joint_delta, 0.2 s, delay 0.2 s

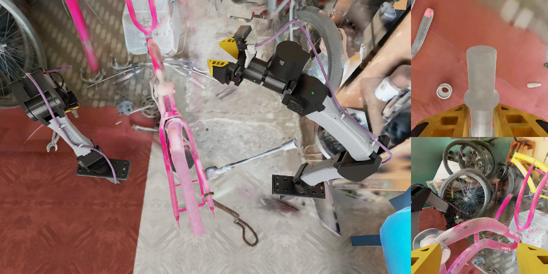R joints 61 80 100 -21 -5 0, 193 -25 707, 41 91 -2, 91 -41 0, 59. L joints 41 107 60 -33 4 7, 270 619 188, 17 5 -98, 55 -83 5, 16. Camera -264 -29 1221, 40 2 -92, 9 -100 2

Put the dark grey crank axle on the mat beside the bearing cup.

R500500500500500500501 L525658548525472513484
